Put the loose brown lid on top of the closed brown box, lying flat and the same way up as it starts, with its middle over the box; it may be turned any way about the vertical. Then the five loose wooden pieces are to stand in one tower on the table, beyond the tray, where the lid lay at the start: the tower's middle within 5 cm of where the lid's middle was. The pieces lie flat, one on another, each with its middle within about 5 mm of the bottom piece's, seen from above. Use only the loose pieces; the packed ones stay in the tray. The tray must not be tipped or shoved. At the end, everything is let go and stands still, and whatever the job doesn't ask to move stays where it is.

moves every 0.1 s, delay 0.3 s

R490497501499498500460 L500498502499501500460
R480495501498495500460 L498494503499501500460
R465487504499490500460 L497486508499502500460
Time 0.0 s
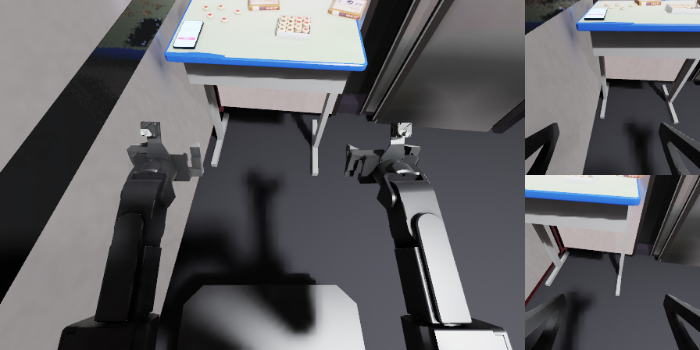C560 R563610335498539592600498503099e576605215 L449609336501536593600502498099e437606216

R454481507499488500460 L496481511498503501460
R442475509498485500460 L495474513498504501460
R433472508498483500467 L494472514498505501466
R430470509498482500487 L493471515498504501486
R430472508497482500500 L492471515497504501500
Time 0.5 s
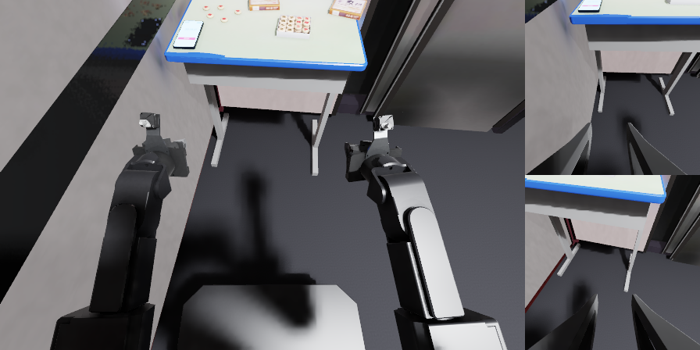C560 R550608335488545588599497515024e574606220 L449607338505544590600501494024e434605220

R431472508497482500500 L494471515497504500500
R430474507497482500500 L492472515497504501500
R438480507497484500500 L493475514498504501500
R446485506496486500500e488491540 L492479512499503501500
R461491504497490500500e496491532 L494485509499501500500
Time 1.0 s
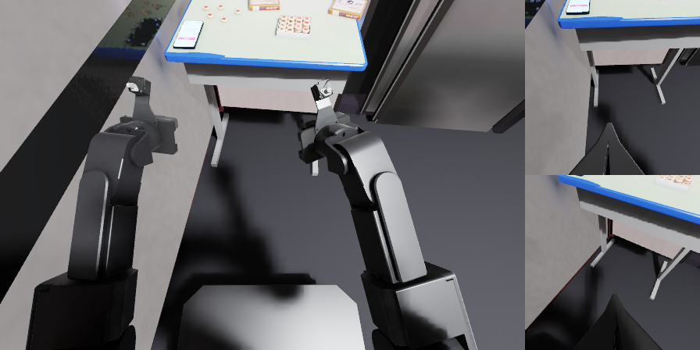C560 R518596338464552577590498543000e566606238 L448597344514553584599500484000e427603232

R471493504499492498500 L495489507499501500500
R485500501498496499500 L497494505
R491502501 L495497503
R496502499 L496499502
R497503499 L497499501
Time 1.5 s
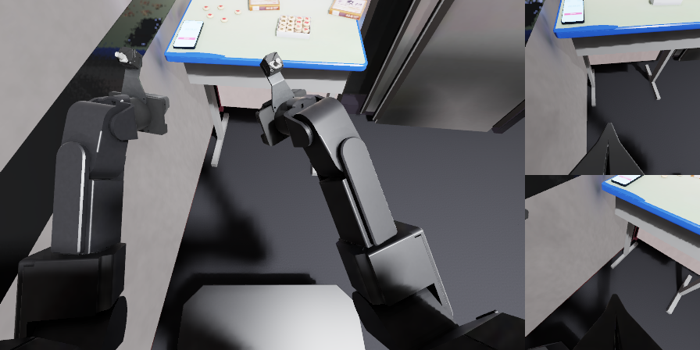C560 R498589340451555568581500558000e561603253 L447590347518556581598500479000e423600241

R497502499 L497499501
R497502499 L497498501
R498502500 L498499501
L499499501
hold
hold
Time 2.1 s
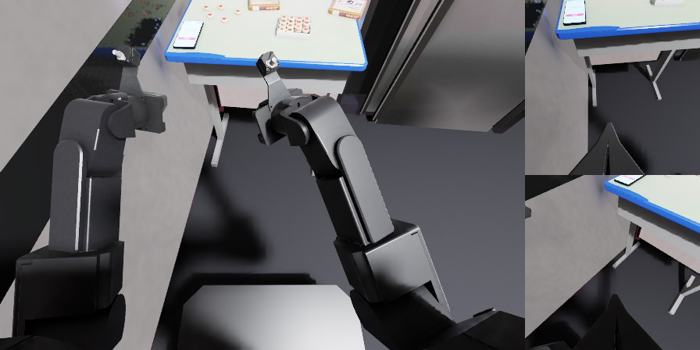C560 R496589340450556567580501559000e560603253 L446589348518556581598500479000e423600241

B505499501
B509497501
B514496501
B518494501
B519493501
B520493501
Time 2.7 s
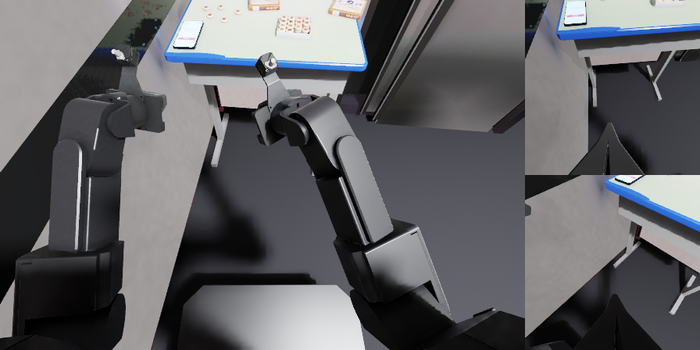C560 R496589340450556566580501560000e560603253 L446589348517556581598500479000e423600241

B520493501
B520493501
B520493501
B519493501
B519493501
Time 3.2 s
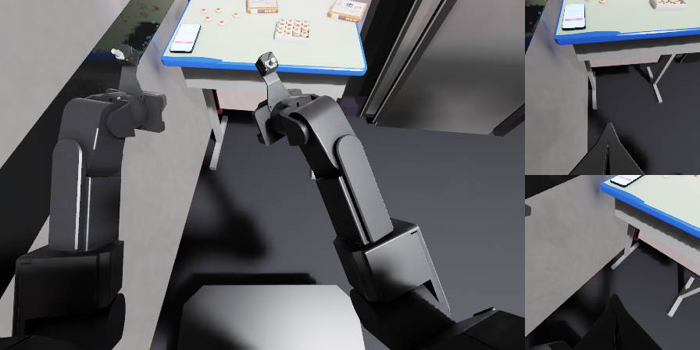C560 R496591345450556566580501560000e560605258 L446591353517556581598500479000e423602246

B519493501
B519493501
B520493501
B520493501
B520493501
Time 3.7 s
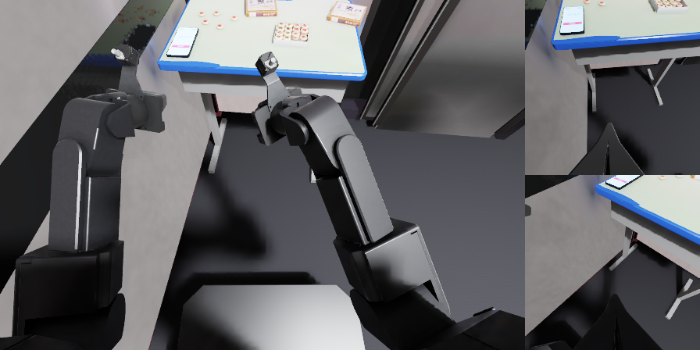C559 R498591344450556566580501560000e562604257 L448591352517556581598500479000e425601245

B520493501
B519492501
B519492501
B519492501
B520493501
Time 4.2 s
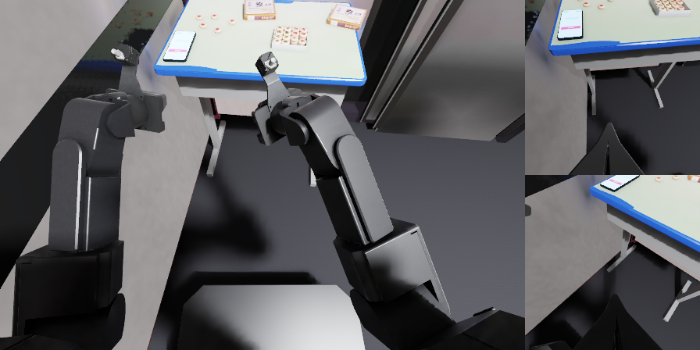C559 R496594341450556566580501560000e560607255 L446594349517556581598500479000e423604242

B520493501
B520493501
B520493501
B519493501
B519493501
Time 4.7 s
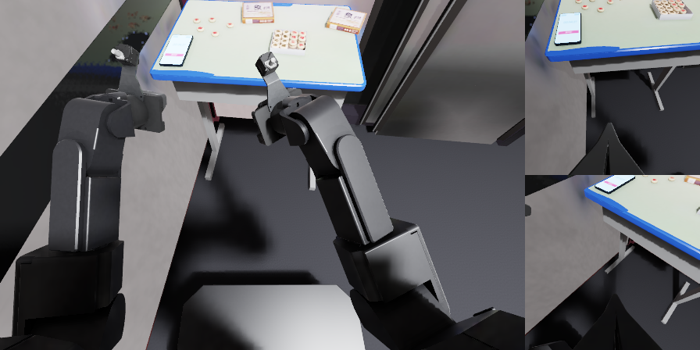C559 R497591343450556567581501559000e560604256 L447591351518556581598500478000e423601244

B519493501
B519493502
B520493502
B520493501
B520493501
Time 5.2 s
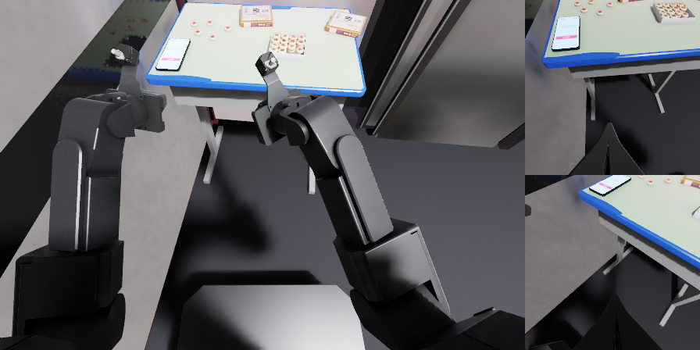C559 R494593341450556566580501560000e559606255 L444593349517556581598500480000e421603242

B520493501
B520493501
B519493501
B519493501
B519493501
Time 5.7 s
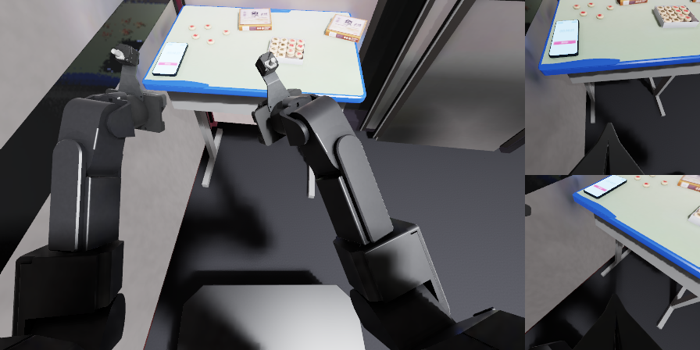C560 R497596341450556566580501560000e561610255 L446596349517556581598500480000e424607242

B519493501
B520493501
B520493501
B520493501
B520492501
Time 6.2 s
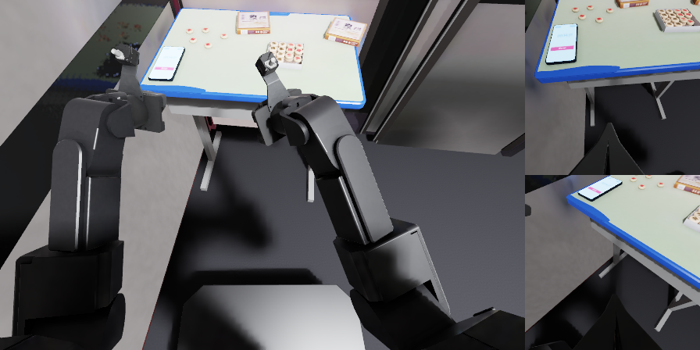C560 R497588345450556566580501560000e561602259 L447588353517556581598500479000e424599246

B520492501
B519492501
B519493501
B519493501
B519493501
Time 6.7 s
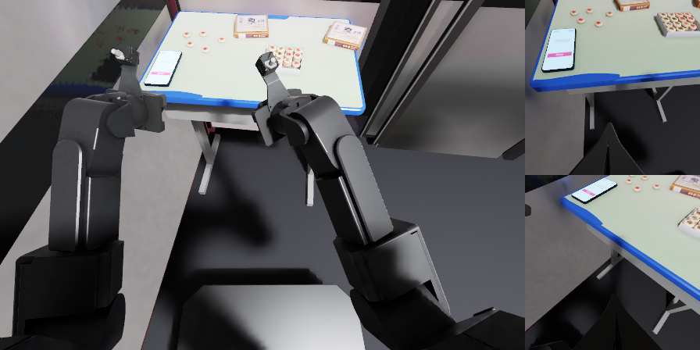C560 R499591340451556567581501559000e562605253 L449591349518556581598500478000e425602242

B520493502
B520493501
B520493501
B520493501
B519493501
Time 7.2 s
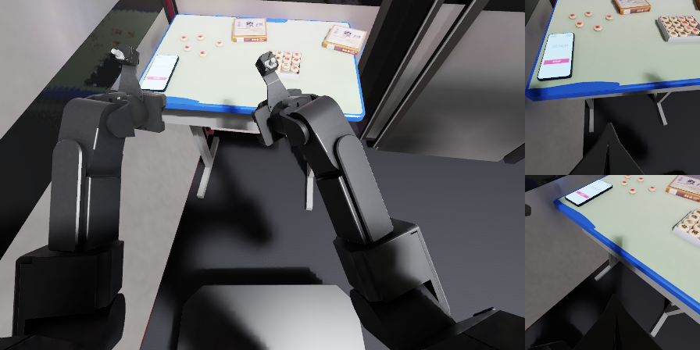C560 R497591342450556566580501560000e561604256 L447591350517556581598500480000e424601243

B519493502
B519493501
B519493501
B520493501
B520493501
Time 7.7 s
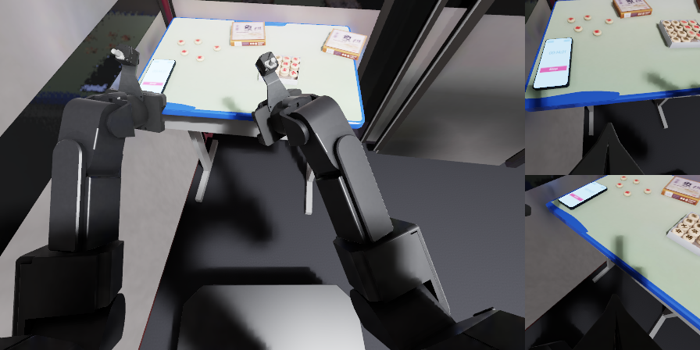C559 R498592344450556566580501559000e561605257 L448592352518556581598500479000e424602246

B520493501
B520493501
B519493501
B519493501
B519493502
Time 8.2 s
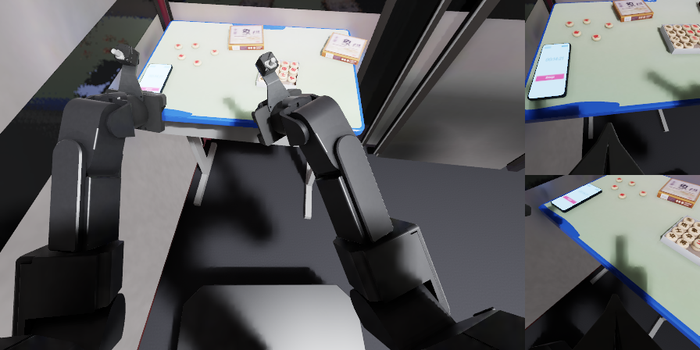C559 R500588342450556566580501560000e564602256 L450588350517556581598500479000e427599243

B519493501
B520493501
B520492501
B520492501
B520492501
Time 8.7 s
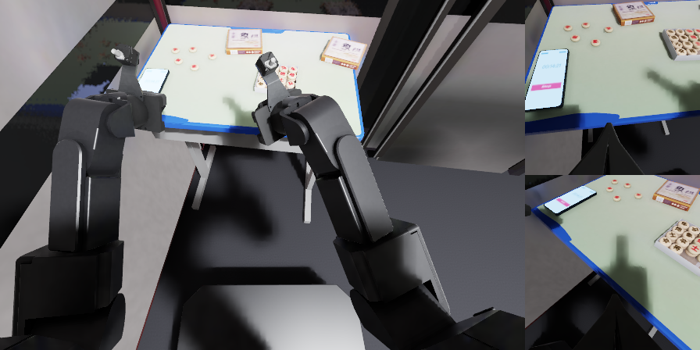C560 R495588337450556566580501560000e559601250 L445588344517556581598500479000e422598238

B520493501
B519493502
B519493501
B519493501
B519493501
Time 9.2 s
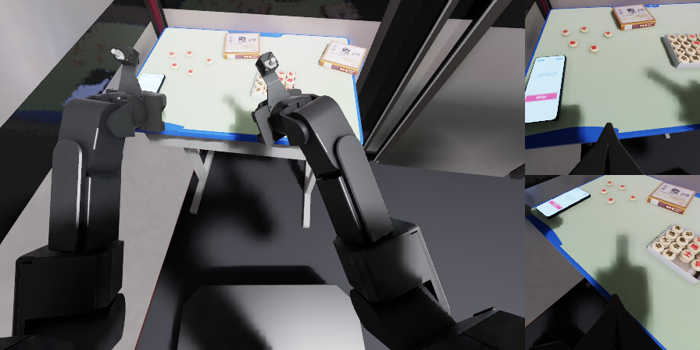C560 R495594342450556566580501560000e559607255 L445594349517556581598500479000e422604242

B520493501
B520493501
B520493502
B520493502
B519493501
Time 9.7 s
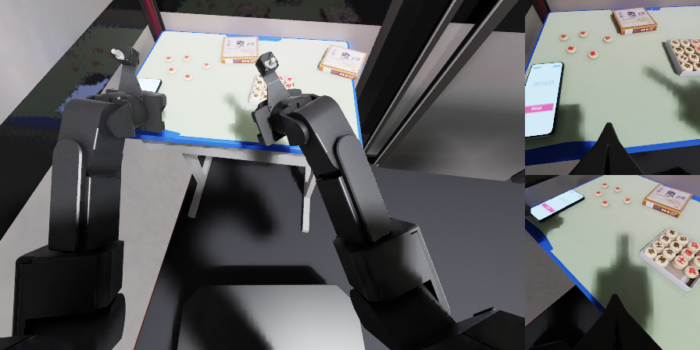C559 R497590343450556566580501560000e561603256 L447589351517556581598500479000e424600244

B519493501
B519493501
B519493501
B520493501
B520493501
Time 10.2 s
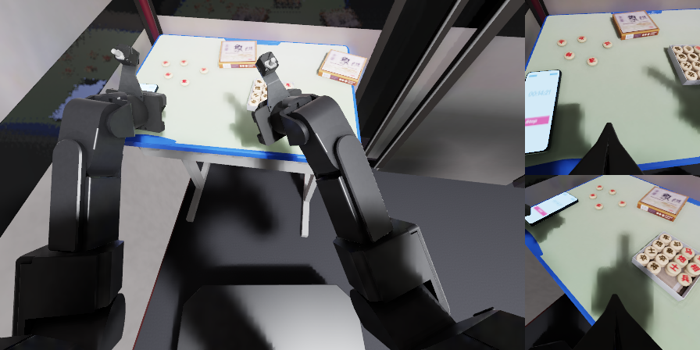C560 R497590342450556566580501560000e561603255 L447590349517556581598500479000e424600243

B520493501
B520493501
B519492501
B519492501
B519492502
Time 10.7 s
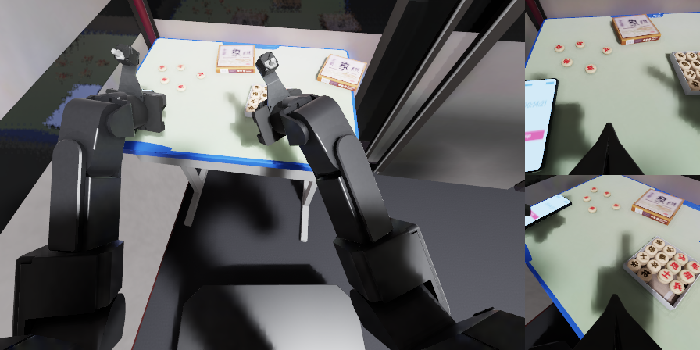C560 R499592340449556566580501561000e563606254 L448592347517556581598500480000e426603240

B519493501
B520493501
B520493501
B520493501
B520493502
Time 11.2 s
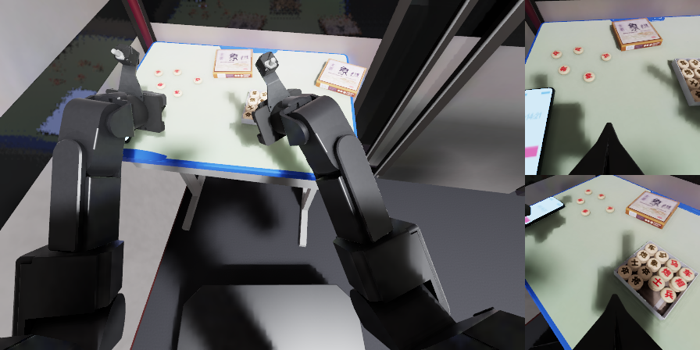C560 R497590343449556566580501560000e562604257 L447590350517556581598500480000e424601243

B519493501
B519493501
B519493501
B519493501
B520493501
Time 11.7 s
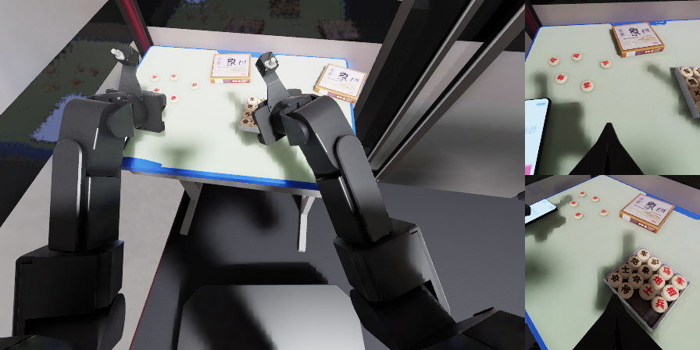C559 R497589342450556566580501560000e561603256 L447589350517556581598500479000e424600243

B520493501
B520493501
B520493502
B519493502
B519493501
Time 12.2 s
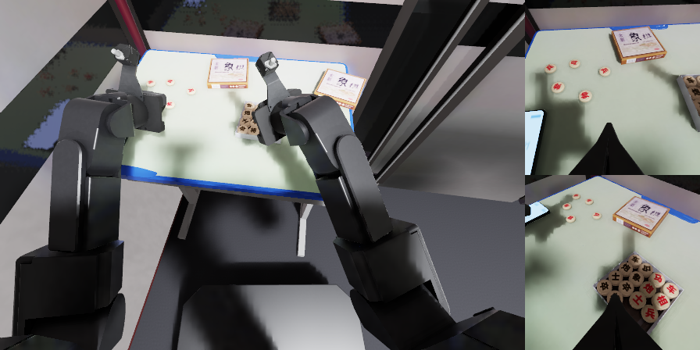C559 R492592344450556567581501559000e556605257 L442592352518556581598500478000e418602246

B519493501
B519492501
B520492501
B520492501
B520493501
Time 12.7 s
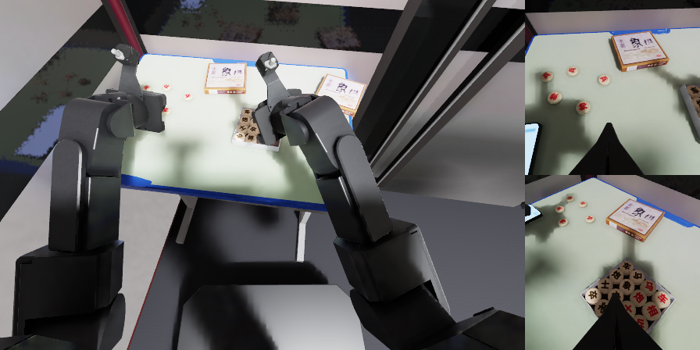C559 R497591341450556566580501560000e561604254 L447591348517556581598500479000e424601242

B520493501
B519493501
B519493501
B519493501
B519493501
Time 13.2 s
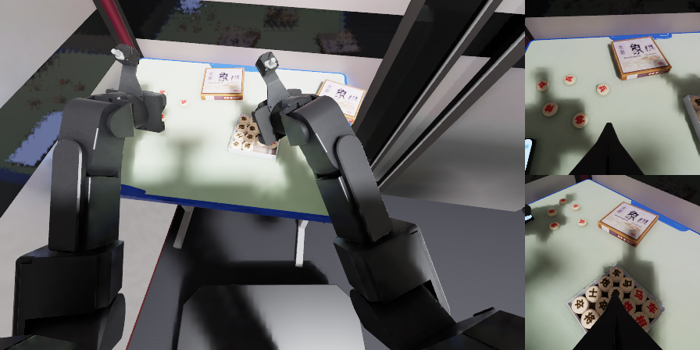C560 R495591339450556566580501560000e559605253 L445591347517556581598500479000e422602240

B520493501
B520493502
B520493501
B520493501
B519493501
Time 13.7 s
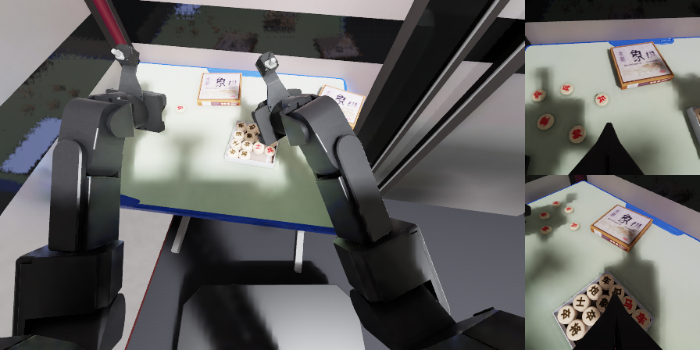C560 R495586341449556566580501561000e560600255 L445586348517556581598500480000e423597241

B515494501
B510496501
B505497501
hold
hold
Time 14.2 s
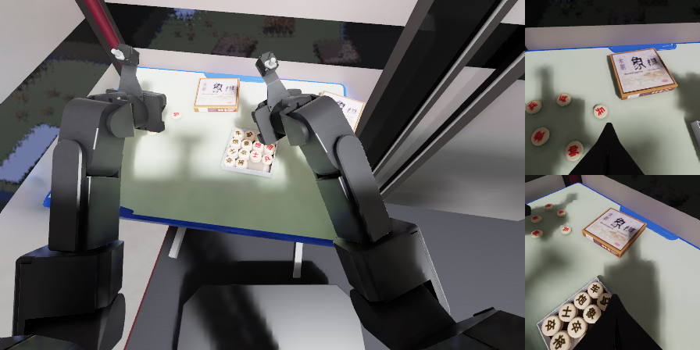C559 R501594343450556566580501560000e565607257 L450594351517556581598500480000e428604244

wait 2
R498502507499499499500 L500503506498504501500
R496504513498497498500 L500504512497508502500
R493506526496495496500 L495507524495512504500
R492508533496495495500e508481542 L496510529494516504500
R490512543494494493500e508473551 L495516538492519505500
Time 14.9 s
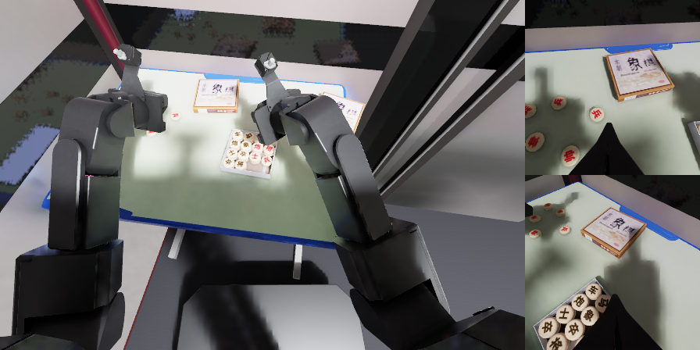C560 R497591337450556566580501560000e561604251 L448591345520556580597500476000e424601238

R490519546493492491500 L494519542490523506500
R493521548492494491500 L493522543489522506500
R493523542492494492500 L490523540489519506500
R492524530493495495500 L495528527490513504500
R491524521495497496500 L496528519492507502500
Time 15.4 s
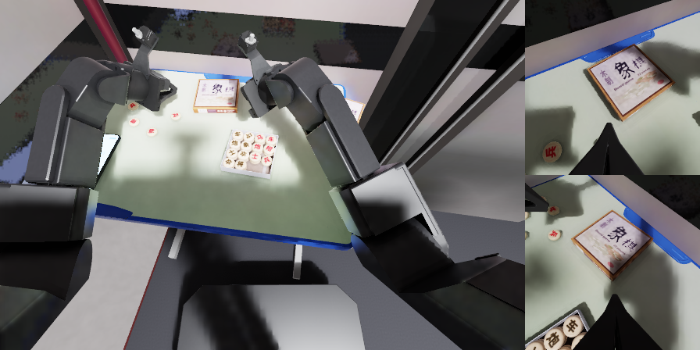C560 R491594353447564555572500570000e562594271 L450594359541564564583503444000e412588256

R492520511497498498500e499485515 L499524508495503502500
R494516505497499499500e501490510 L500519504496500501500
R499506503 L504507502
R503502504 L505502502
R503500503 L503501501
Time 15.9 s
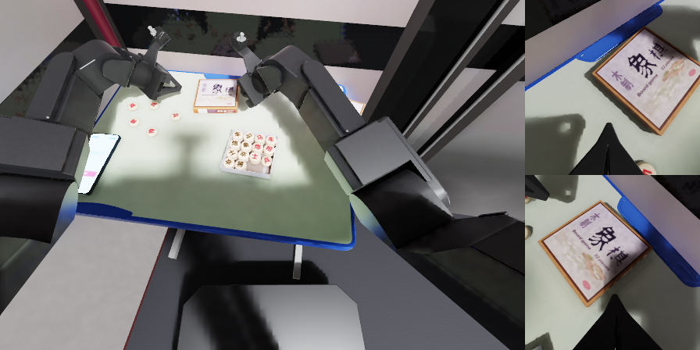C560 R487604367448573545566501575000e561583285 L447604372549573547569500427000e410573275

R503499503 L503501501
R503498503 L503501501
R503498503 L503501501
R502499502 L503500501
R503501501 L502500500
R502501501
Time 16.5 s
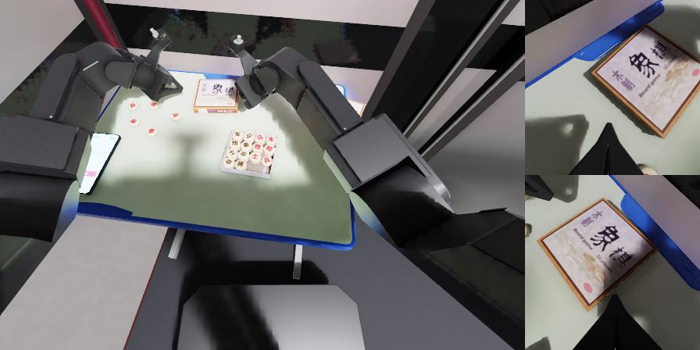C560 R486605367448573544566501575000e561581286 L448605372550573546568500427000e410573276

hold
hold
hold
hold
R500504502 L503504502
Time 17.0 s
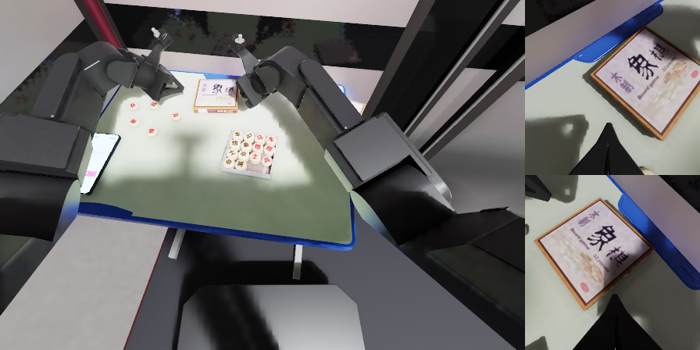C560 R487605367449573544566501575000e561581286 L449604372550573546568500427000e410572276

R500508504 L505508504
R500513506 L508513505
R500516507 L508514506
R497516506500500498500 L508514505
R494514504 L509512505
R488509500 L510508503
R483503498e492493507 L511503501
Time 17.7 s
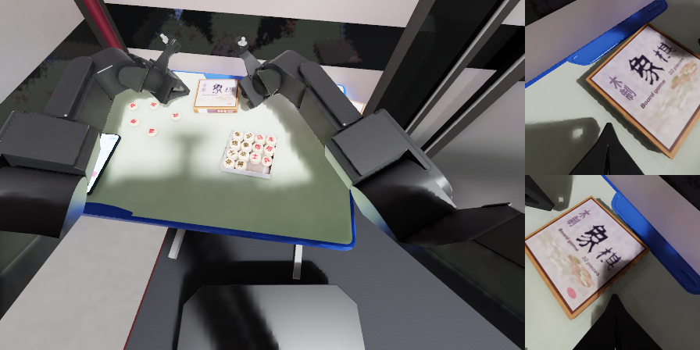C560 R488608370448572545567501575000e561580287 L451608374550573547568501427000e412572278

R480500497e492493506 L510500500500501500500
R484500496500499499500 L510501499
R489500497 L507501499
R488500495 L507501499
R488497495 L507498499
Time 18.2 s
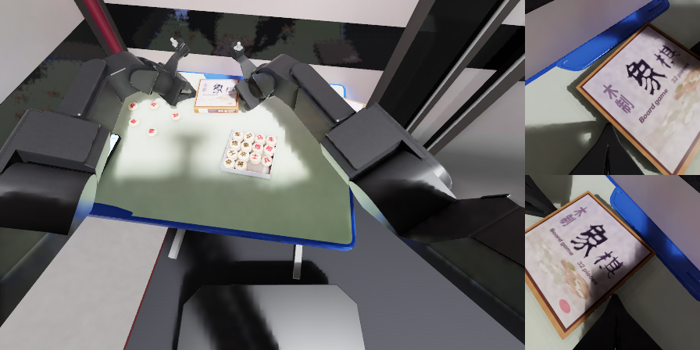C560 R486612373450573546568500574000e560577290 L455612376550574546568500427000e415573280

R488494495e499496504 L507495499
R488487495e500494505 L506489500
R490481496502497500500 L506482501
R494469497502497502500 L510472502
R498462496502497502500 L515464502503501498500
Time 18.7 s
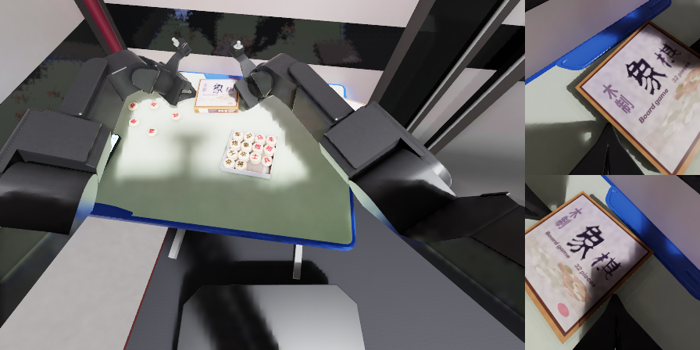C560 R486611373451575546569501572000e560576291 L455611375548575545568500427000e416573280

R515467494503498502500 L532469498504501498500
R529476490503499502500 L547478494503502497500
R545490487 L563489487502504497500
R547501481 L564498483501503498500
R547502481 L565499481502503498500
